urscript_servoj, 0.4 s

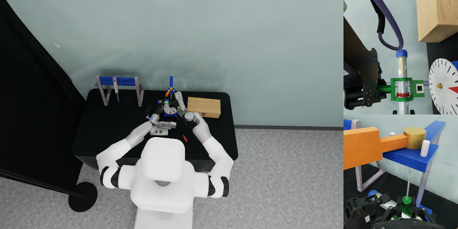R joints 39 22 -48 -84 44 25 -10, 614 15 196, 79 52 -31, 55 -83 0, 16. L joints -32 28 56 -82 44 26 4, 608 71 153, 95 -30 -10, -11 0 -99, 24. Camera -157 -39 1333, 49 3 -87, 8 -100 1
servoj([0.6853, 0.3760, -0.8346, -1.4721, 0.7619, 0.4365, -0.1685]) # right
rq_move(197) # right
servoj([-0.5667, 0.4839, 0.9823, -1.4398, 0.7600, 0.4504, 0.0768]) # left
rq_move(168) # left

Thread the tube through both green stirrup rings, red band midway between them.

rq_move(246) # right
servoj([-0.5757, 0.4568, 0.9932, -1.4269, 0.7702, 0.4648, 0.0718]) # left
rq_move(237) # left
